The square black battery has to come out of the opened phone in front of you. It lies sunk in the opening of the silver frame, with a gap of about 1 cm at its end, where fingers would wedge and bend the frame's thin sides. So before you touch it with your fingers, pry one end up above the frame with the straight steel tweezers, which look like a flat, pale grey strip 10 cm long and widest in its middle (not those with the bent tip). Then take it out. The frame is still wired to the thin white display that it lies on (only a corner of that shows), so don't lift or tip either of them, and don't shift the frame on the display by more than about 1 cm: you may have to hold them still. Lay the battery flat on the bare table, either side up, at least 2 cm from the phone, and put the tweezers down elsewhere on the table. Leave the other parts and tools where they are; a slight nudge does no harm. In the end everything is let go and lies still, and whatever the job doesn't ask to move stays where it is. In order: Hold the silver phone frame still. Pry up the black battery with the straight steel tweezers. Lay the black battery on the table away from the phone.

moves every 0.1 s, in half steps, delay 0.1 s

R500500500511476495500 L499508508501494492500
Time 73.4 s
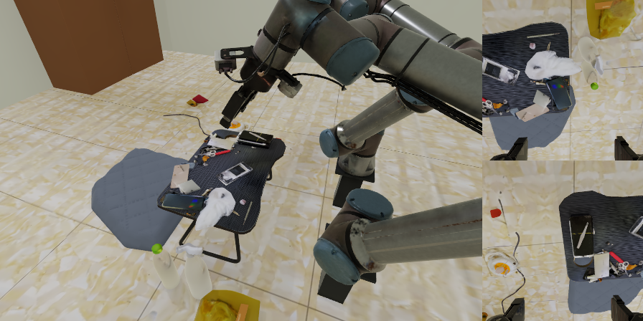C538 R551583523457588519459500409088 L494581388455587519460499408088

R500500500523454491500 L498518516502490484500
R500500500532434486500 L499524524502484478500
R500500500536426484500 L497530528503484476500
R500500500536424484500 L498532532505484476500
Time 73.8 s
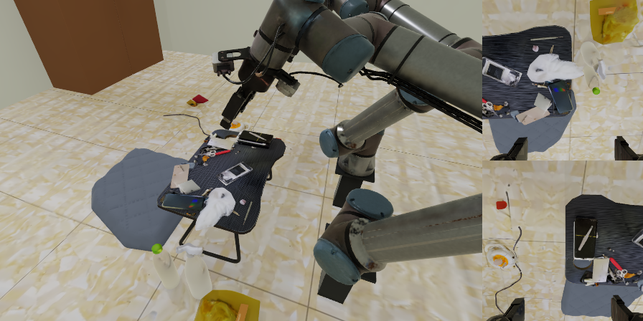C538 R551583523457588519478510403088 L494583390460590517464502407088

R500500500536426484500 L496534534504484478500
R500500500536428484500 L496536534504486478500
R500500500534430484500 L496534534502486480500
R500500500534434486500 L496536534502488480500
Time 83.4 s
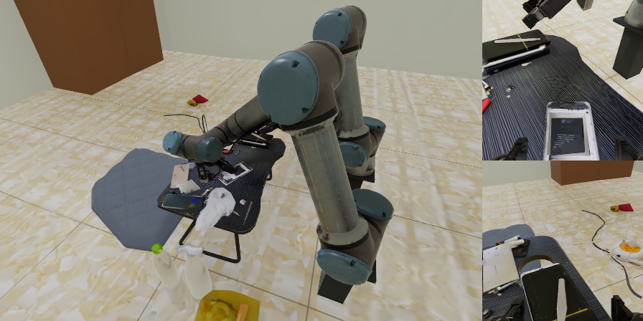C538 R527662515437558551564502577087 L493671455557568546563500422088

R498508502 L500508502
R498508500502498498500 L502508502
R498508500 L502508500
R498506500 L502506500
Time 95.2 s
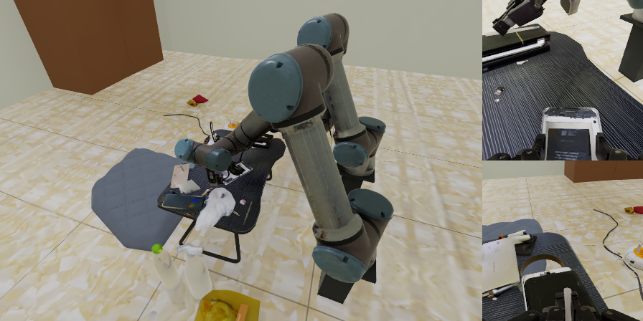C538 R517668518434560545554497584009 L500679461558567548564500423054

R501478456500464484492 L500504496
R501482452500464484492 L500504496
R501486458502468486492 L500504496
R499490456502468486492 L500504496
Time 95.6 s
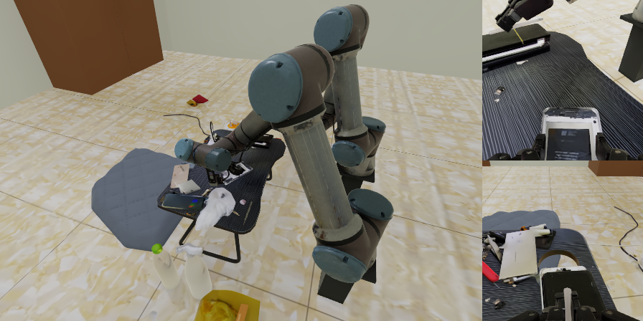C538 R517666513433565535541494591009 L500679461558567548564500423054

R499492456502468486492 L500504496
R499492454500468486492 L500504496
R499494458499472488492 L500504496
R499496456499470488492 L500504496
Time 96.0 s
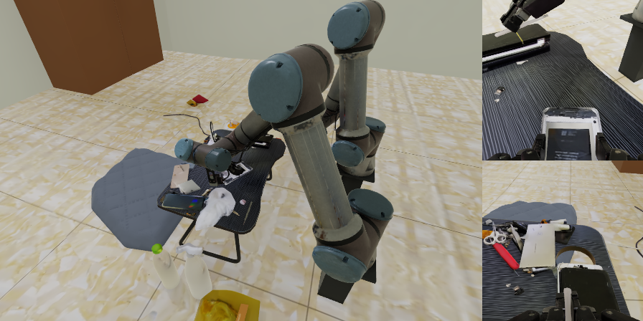C538 R517665508433569526528491596009 L500679461558567548564500423054

R499496456499470488492 L500504496
R499498454502468486492 L500504496
R499498458501470488492 L500504496
R497498455502470486492 L500504496
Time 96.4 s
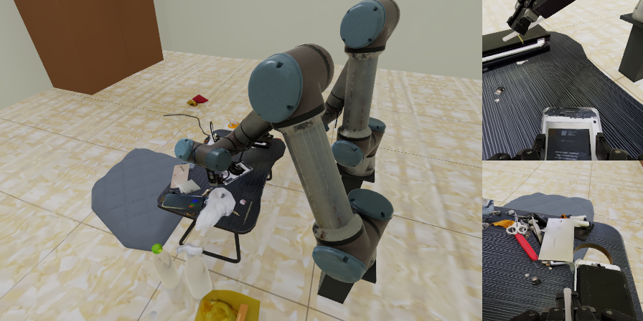C538 R517665502434573518516490598009 L500679461558567548564500423054

R497500453502468486492 L500504496
R497500451500468486492 L500504496
R497500457499470488492 L500504496
R497500457499470488492 L500504496
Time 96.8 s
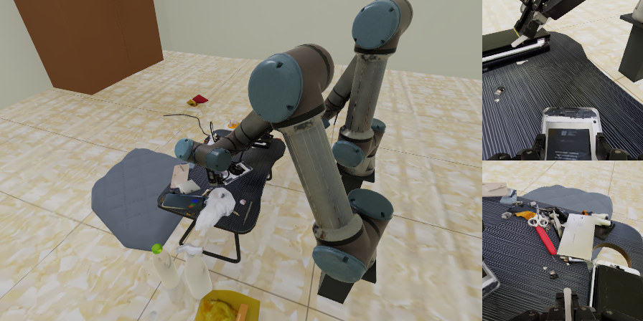C538 R517665497437577509502490599009 L500679461558567548564500423054

R497502455501468488492 L500504496
R495502453502468486492 L500504496
R497502457501470488492 L500504496
R495504457502470486492 L500504496
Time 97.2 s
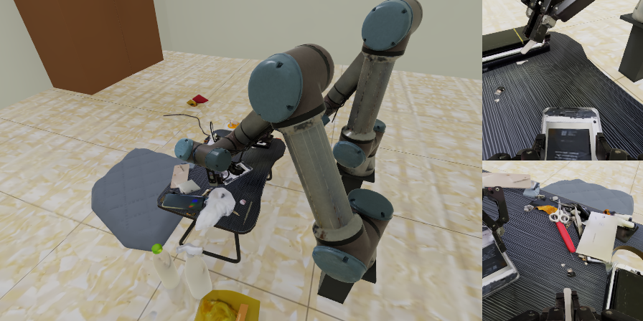C538 R516666492440580502489490599009 L500679461558567548564500423054

R495504455500468486492 L500504496
R493506453500468486492 L500504496
R495504459499470488492 L500504496
R495506457499470488492 L500504496
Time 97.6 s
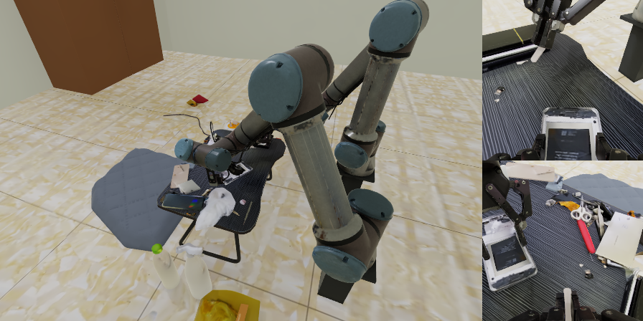C538 R516667486445584494476491597009 L500679461558567548564500423054

R493506459501470488492 L500504496
R493508457502470486492 L500504496
R493508459501470488492 L500504496
R492510463501472488492 L500504496
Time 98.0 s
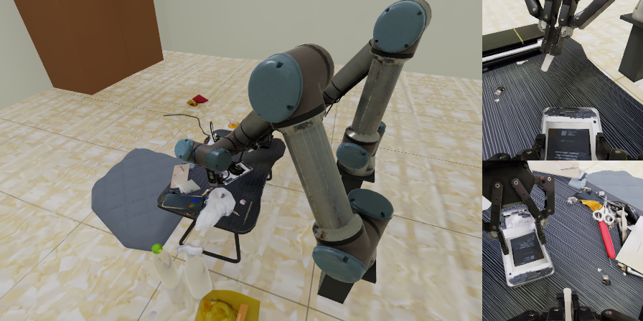C538 R515668481451586488464492593009 L500679461558567548564500423054

R492510467499474488492 L500504496
R491510469499476490492 L500504496
R493508473501478490492 L500504496
R493508475501480492492 L500504496
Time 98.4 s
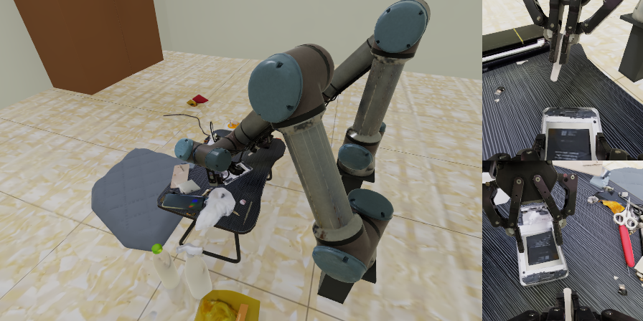C538 R514669477457589483454495589009 L500679461558567548564500423054

R495508477501482492492 L500504496
R494506481501486494492 L500504496
R494506483501486494492 L500504496
R494506485501488494492 L500504496
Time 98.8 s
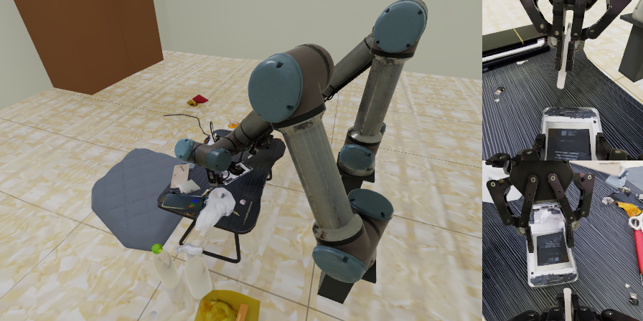C538 R514670475461590480448496585009 L500679461558567548564500423054

R493506487501488494492 L500504496
R493506489500490496492 L500504496
R493506489500490496492 L500504496
R493506491500490496492 L500504496
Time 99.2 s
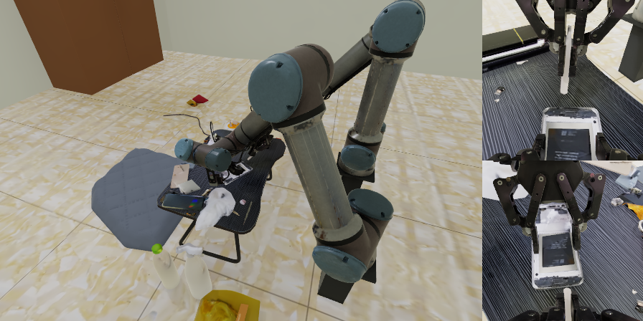C538 R513671473464591479444497583009 L500679461558567548564500423054

R495506491500492496492 L500504496
R495504493500492496492 L500504496
R495504493500494498492 L500504496
R495504493500494498492 L500504496
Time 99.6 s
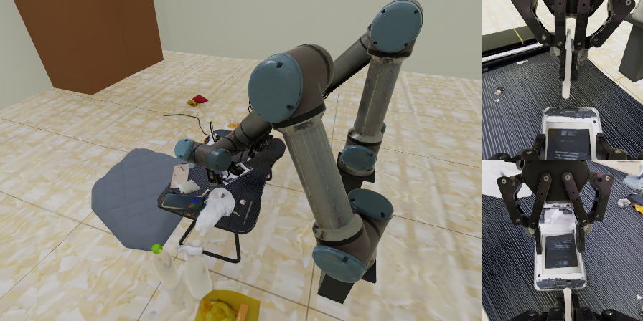C538 R512672472466591478441498581009 L500679461558567548564500423054

R495504493500494498492 L500504496
R495504493500494498492 L500504496
R497504494500494498492 L500504496
R497504494500494498492 L500504496
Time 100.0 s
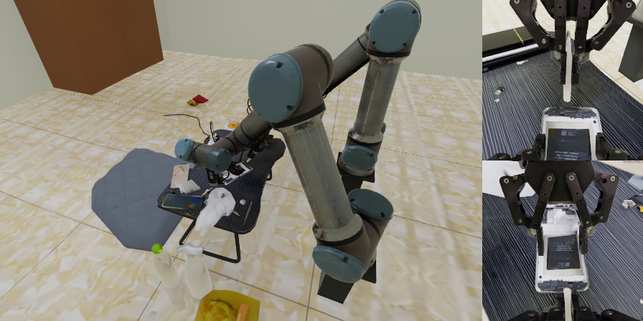C538 R512672472467592477439498579009 L500679461558567548564500423054

R497504494500494498492 L500504496
R495502493500494498492 L500504496
R495502493500494498492 L500504496
R496502496 L500504496
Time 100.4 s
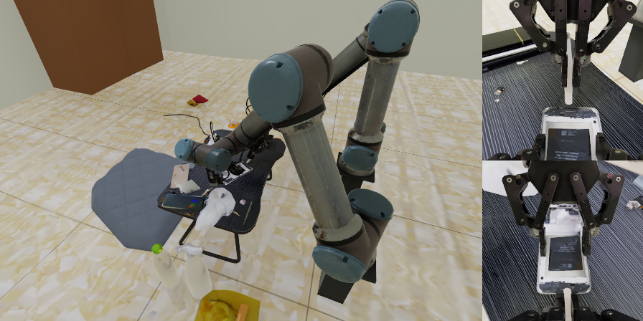C538 R512673471469592476437499578008 L500679461558567548564500423054

R496500498 L500504496
R498500498 L500504496
L500504496
L500504496
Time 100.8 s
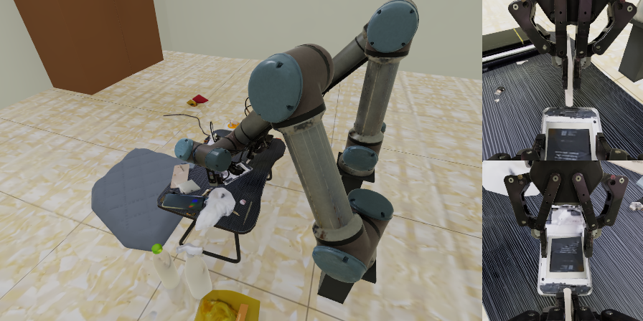C538 R511673470470592476436499577008 L500679461558567548564500423054

L500504496
L500504496
L500504496
R494504497 L500504496
R491506493498498500492 L500504496
R487510490 L500504496
R485510490 L500504496
R485510488 L500504496
R485510490 L500504496
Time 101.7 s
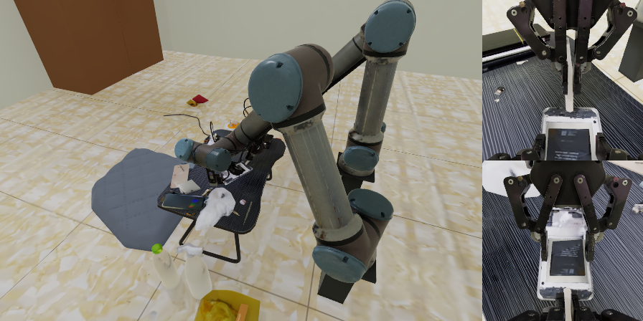C538 R510674469470592475435500576008 L500679461558567548564500423054

R487508490 L500504496
R489508493 L500504496
R491508493 L500504496
R491510493 L500504496
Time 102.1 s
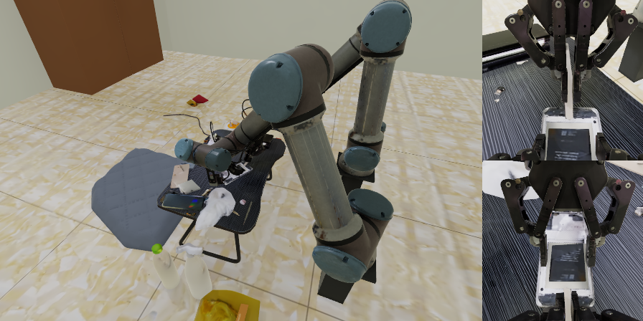C538 R508675468470592475435500576008 L500679461558567548564500423054

R493510495 L500504496
R493508495 L500504496
R494508495 L500504496
R494506495 L500504496
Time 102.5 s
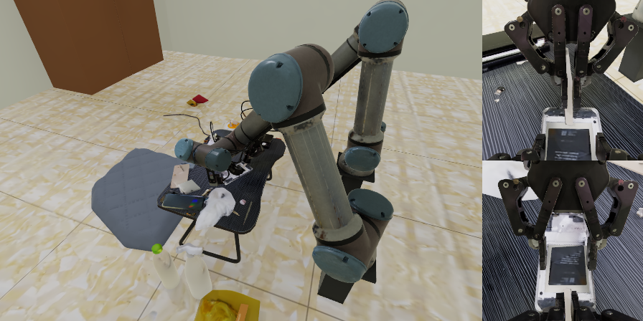C538 R507676467470592475435500576008 L500679461558567548564500423054

R496506498 L500504496
R496506498 L500504496
R496506498 L500504496
R496506498 L500504496
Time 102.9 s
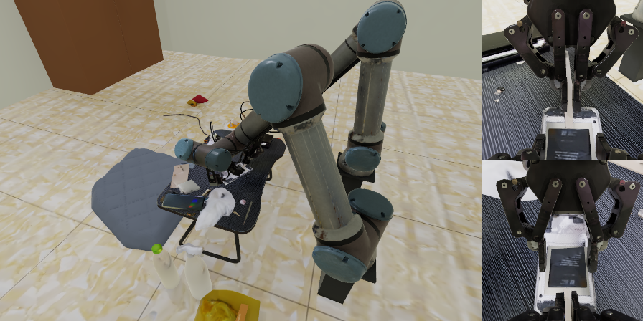C538 R507677467470592475435500576008 L500679461558567548564500423054

R496506496 L500504496
R496504496 L500504496
R496504496 L500504496
R494502495 L500504496
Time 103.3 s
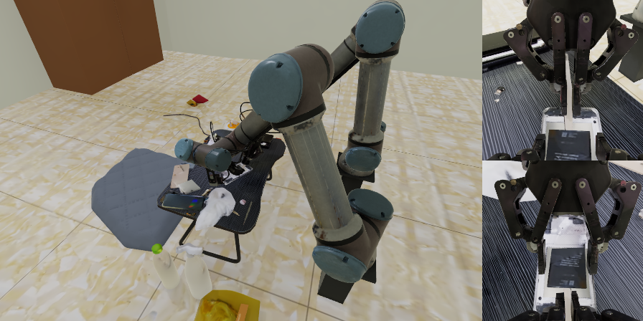C538 R506677467470592475435500576008 L500679461558567548564500423054

R494502495 L500504496
R494502495 L500504496
R496500496 L500504496
R498500496 L500504496
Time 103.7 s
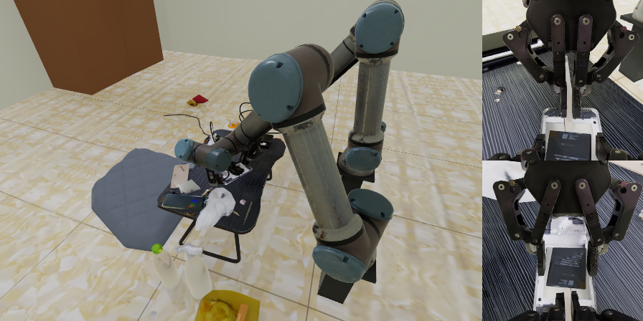C538 R506677466470592475435500576009 L500679461557567548564500423054

L500504496
L500504496
L500504496
L500504496
L500504496
L500504496
L500504496
L500504496
L500504496
L500504496
L500504496
L500504496
L500504496
L500504496
L500504496
L500504496
L500504496
L500504496
R498500498 L500504496
L500506496
L500506496
L500506496
L500506496
L500504496
L500504496
L500504496
L500504496
L500504496
R498498498500500498492 L500504496
R498496498 L500504496
R498492498500500496492 L500504496
R496490496502500496492 L500504496
R496486496505500494492 L500504496
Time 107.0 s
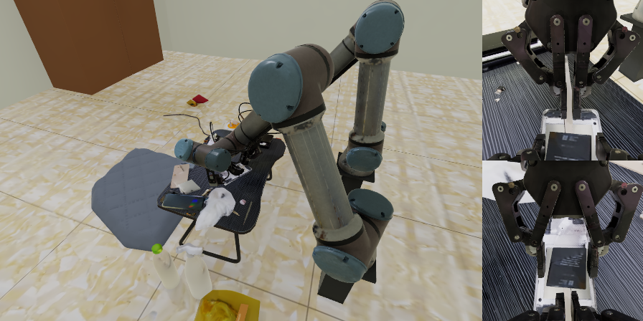C538 R505677466471593475435501576008 L500679461557567548564500423054

R496482496505500494492 L500504496
R494480495505500493492 L500504496
R494480495505500493492 L500504496
R494480495507500493492 L500504496
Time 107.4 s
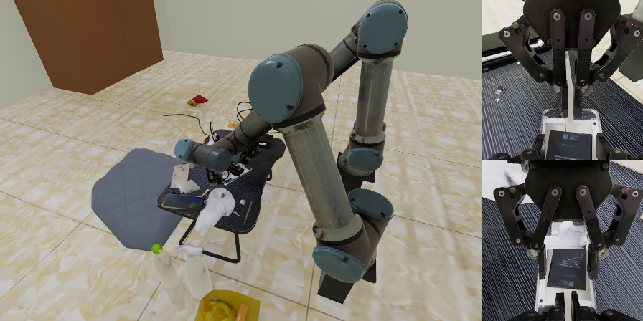C538 R505675465474594477435501576008 L500679461557566548564500423054

R494480497507500493492 L500504496
R496484498504500496492 L500506498
R496488498 L500506496
R498492500 L500504496
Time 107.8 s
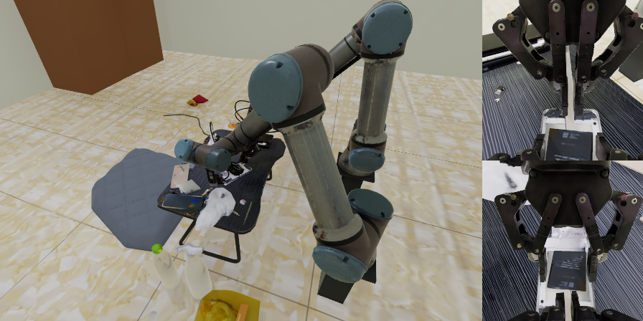C538 R505674465477595479435501576008 L500679461557566548564500423054

R498494500 L500504496
R498496500 L500504496
L500504496
L500504496
L500504496
L500504496
R498498498 L500504496
L500504496500500500488
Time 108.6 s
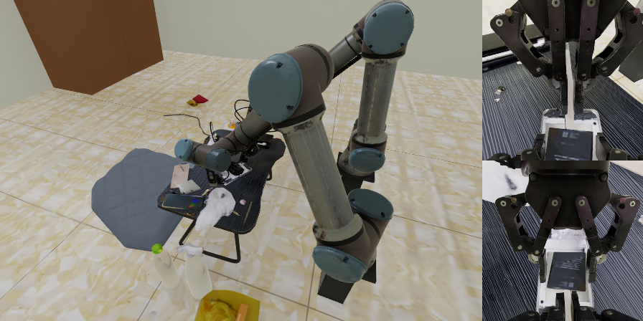C538 R504673465477595480435501576008 L500679461557566548564500423054

R496500498 L500504496500500500488
R496500498 L500504498500500500488
R496500498 L502504498
L501502492498500500494
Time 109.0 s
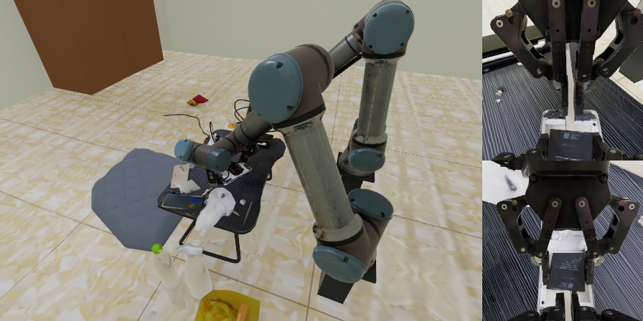C538 R504673465477595480435500576008 L500679461557566548564500423048

L501502492498500500494
L501502492498500500494
L501502494
L501502494
L500502496
L500502496
L500502496
R504500502 L500500496
R507498505 L500496496
R513492510 L500490496
R519486514 L502482496
R522484517497506506492 L503472494498500504490
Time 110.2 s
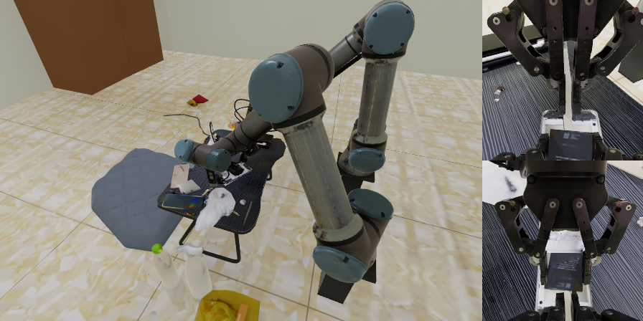C538 R504672465476595480435500576008 L500679461558566548564499423048

R524484521494514513492 L503462494495500507490
R524484523492522521492 L505456491493500509490
R518488518492520519492 L503464492495500507490
R518492520492520517492 L508468485495500507490
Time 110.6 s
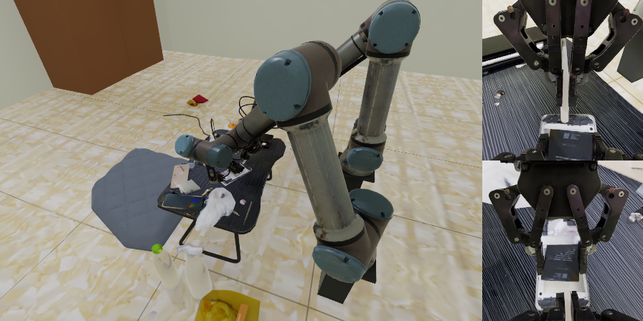C538 R507670468470593479440499580008 L500675460556569546564500423048

R520494522492518517492 L513474477495500507490
R521496527492518517492 L518476470495500507490
R523498529492518517492 L520478464493500507490
R523498531492518517492 L520478462493498507490
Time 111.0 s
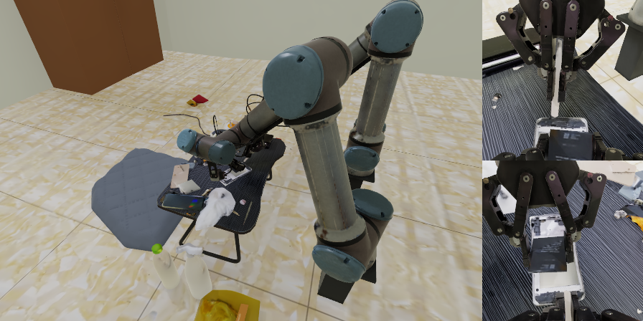C538 R509669470461590478446497584008 L502672457554571545564500423048

R517500524494514513492 L516482470495498506490
R517504524494514513492 L518488468495498506490
R517508524494514513492 L518494466495500506490
R517512526494514513492 L520500462495500506490
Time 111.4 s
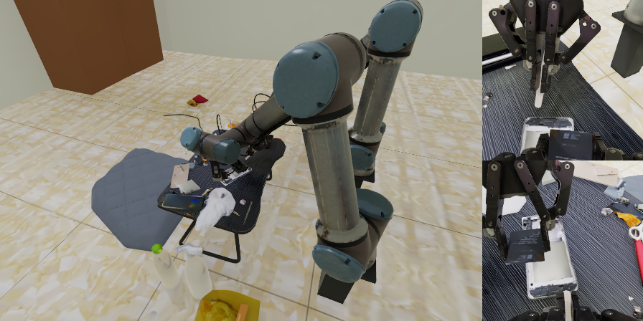C538 R511669474455586479452496588008 L504671454552573543564499424048

R519514526492514513492 L523502460495500506490
R519516528492516515492 L523504458495500507490
R519516526492516513492 L523504460495500507490
R517520526492518515492 L521508460495500507490
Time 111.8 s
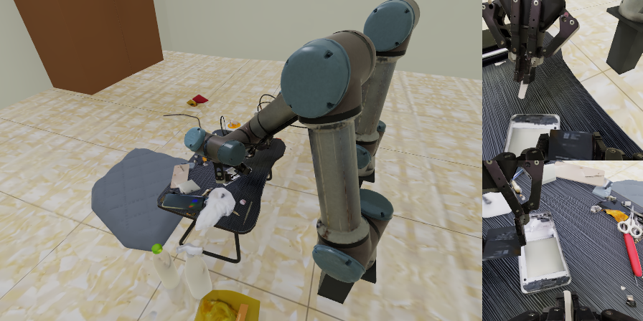C538 R513671477448583479457496590008 L507671449551575542564499423048

R515522524492518517492 L521514460495500507490
R516524522492520519492 L520518462495498507490
R516526522490520521492 L520520462495498507490
R514522518492518517492 L518518468495498507490
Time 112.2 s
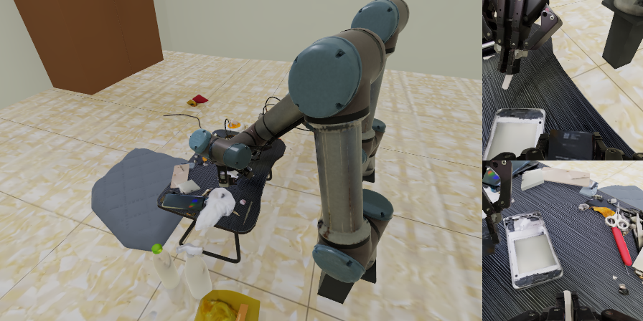C538 R514673480440578481465496594008 L510673444548578540565499424048

R513524514490520521492 L515522472495500507490
R511526511489524523492 L513526475493500509490
R509528511487526525492 L511530477493500509490
R507526507487528527492 L508530483495500507490
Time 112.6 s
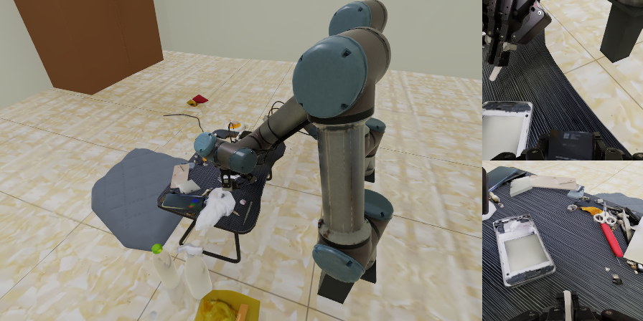C538 R515676482432571483474497596008 L512676441546580538565499424048

R506524505487530527492 L506530487497500506490
R504520502490522521492 L503524492
R504516500492516515492 L502520496
R504512498495508507492 L500514498
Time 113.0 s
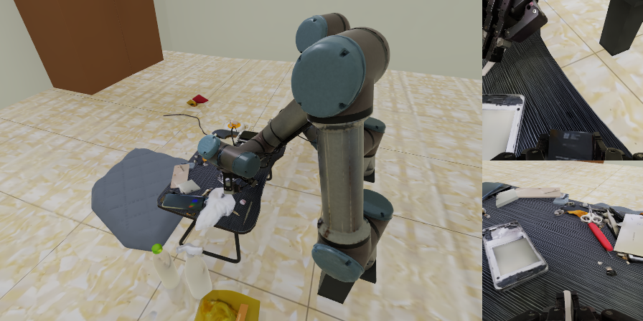C538 R515679483423563488484499599008 L513680440544581538565500424048

R504510498498504504492 L500510498
R504508498498502500520 L500506498498500500518
R502506500500502500520 L500504498498500500518
R502504500500502500520 L500502498500500500518
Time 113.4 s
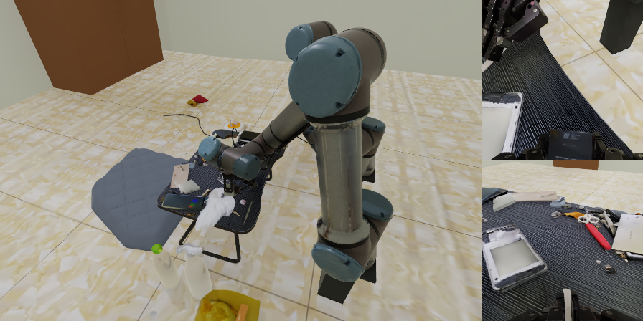C538 R516680482422562489486500599009 L513681439544582537565500424048

R502502500500502500520 L500500500500500500518
R502502500500500500512 L498500500500500500512
hold
hold
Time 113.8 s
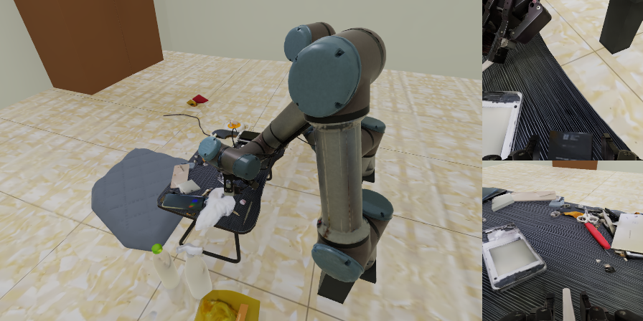C538 R516680483422561489486500599028 L513681439544582537565500424065

hold
hold
hold
hold
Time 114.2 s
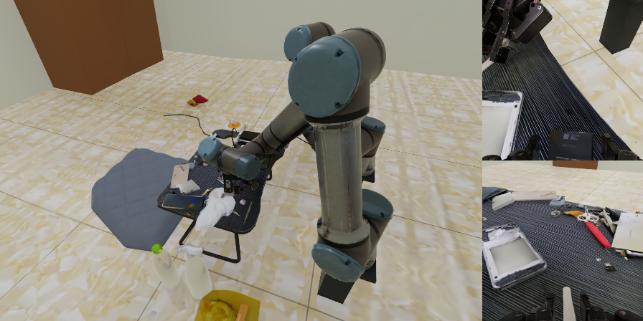C538 R516680483422562489486500599028 L513681439544582537565500424066

hold
R500488500 L500490498
R502480500 L500480498
R508460501 L491458491
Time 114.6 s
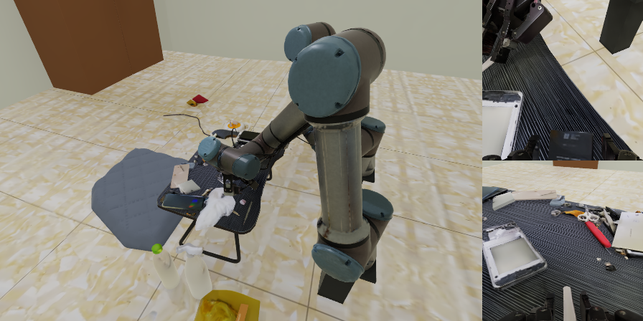C538 R516680483422562489486500599028 L513681439544582537565499424066

R512446501 L483434486
R518430502 L470414476
R524420503 L461398469
R520436502 L469416474
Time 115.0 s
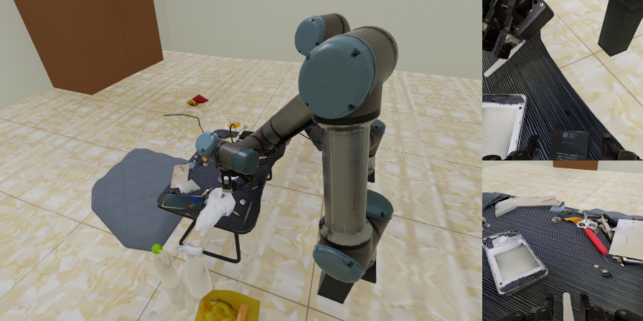C538 R518673483422562489486500599028 L510673437544582537565500424066

R514454502 L478440479
R508474501 L487464488
R504486500 L495480493
R502494500 L496490498
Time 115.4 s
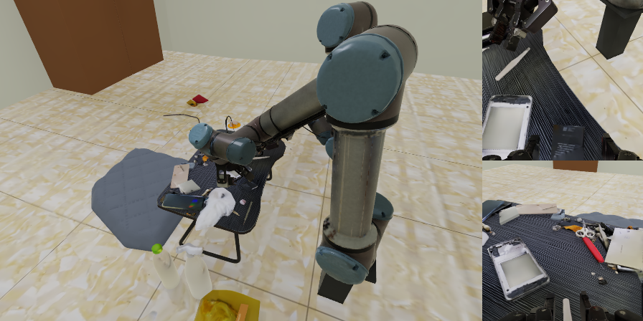C538 R519668483422562489486500599028 L508666435544582537565500424066

L498494500
hold
hold
hold
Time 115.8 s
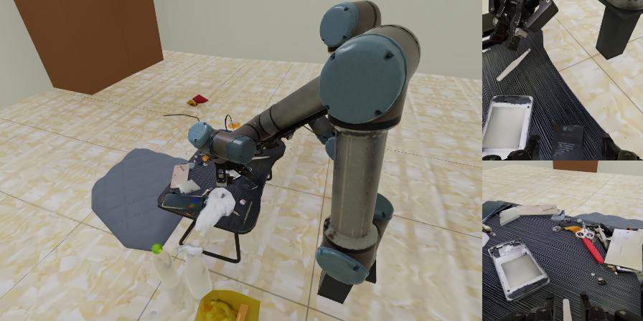C538 R519667483422562489486500599028 L507665435544582537565500424066

hold
hold
hold
hold
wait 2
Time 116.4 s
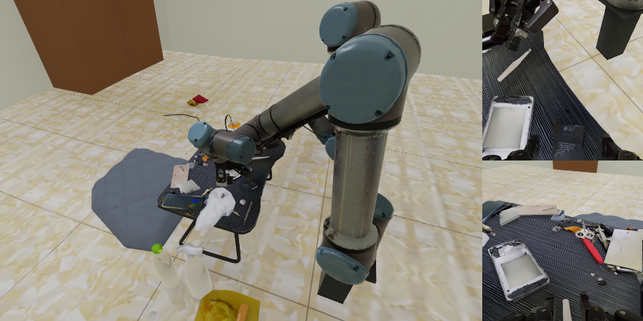C538 R519667483422562489486500599028 L507665435544582537565500424066

hold
hold
hold
hold
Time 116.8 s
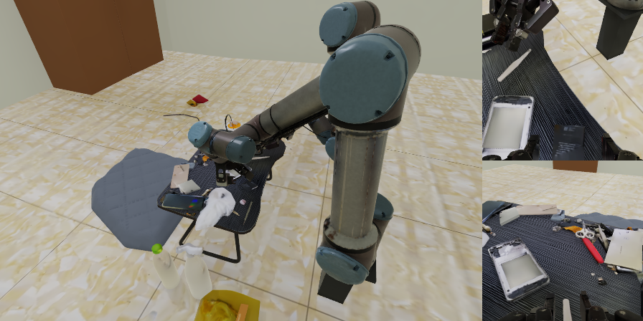C538 R519667483422562489486500599028 L507665435544582537565500424066

hold
hold
hold
hold
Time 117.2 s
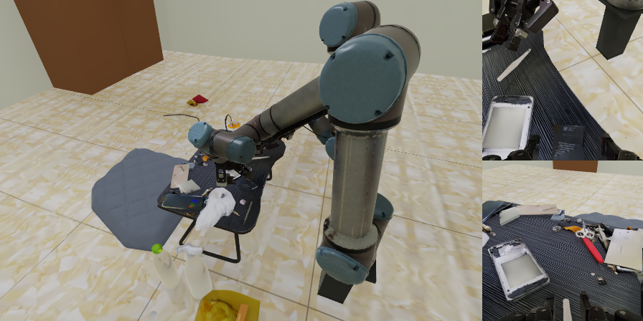C538 R519667483422562489486500599028 L507665435544582537565500424066

done
